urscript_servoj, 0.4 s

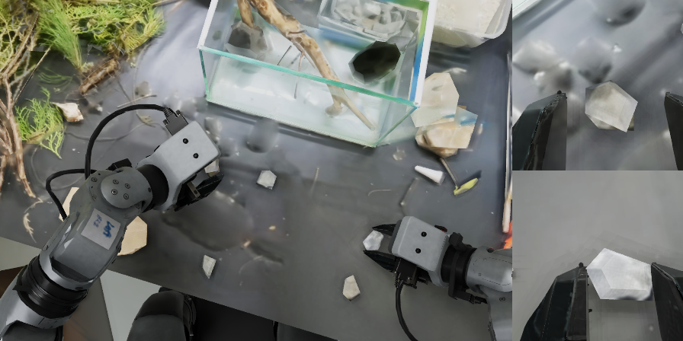R joints 11 -47 -3 -6 8 4 64, 180 -192 21, 27 65 -71, 92 -38 -1, 28. L joints -28 30 -24 -25 -10 70 -31, 281 33 43, 40 -57 -72, -82 -58 1, 43. Camera 149 7 713, 18 -6 -98, 0 -100 6
servoj([0.1967, -0.8127, -0.0497, -0.1014, 0.1468, 0.0625, 1.1085]) # right
rq_move(166) # right
servoj([-0.4949, 0.5316, -0.4229, -0.4440, -0.1697, 1.2219, -0.5378]) # left
rq_move(117) # left

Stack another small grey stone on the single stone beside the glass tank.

servoj([0.1576, -0.8115, -0.0347, -0.2370, 0.1620, 0.2331, 1.0693]) # right
rq_move(253) # right
servoj([-0.5790, 0.7330, -0.4984, -0.4635, -0.2213, 1.0918, -0.7706]) # left
